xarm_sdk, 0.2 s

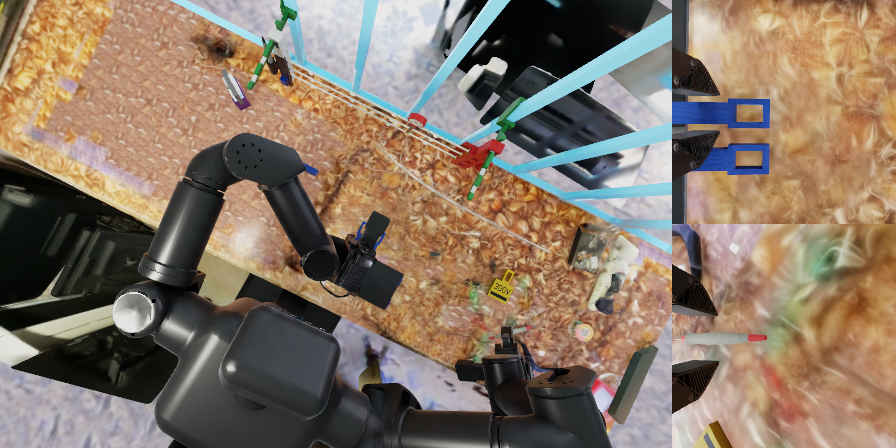R 259 -596 35, 36 -35 -87, 69 72 0, 41. L 268 -64 30, 18 1 -98, 6 -100 0, 32. Camera 295 32 996, -1 -1 -100, 52 -86 0
right.set_servo_cartesian([259.0, -596.3, 34.7, 179.8, 30.0, 136.0])
right.set_gripper_position(339)
left.set_servo_cartesian([268.5, -64.5, 30.5, 179.8, -10.5, 3.6])
left.set_gripper_position(266)

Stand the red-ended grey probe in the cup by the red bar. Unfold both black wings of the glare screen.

right.set_servo_cartesian([260.9, -597.5, 31.7, 179.7, 30.0, 135.8])
right.set_gripper_position(335)
left.set_servo_cartesian([268.6, -64.4, 27.3, 179.7, -10.5, 3.4])
left.set_gripper_position(268)
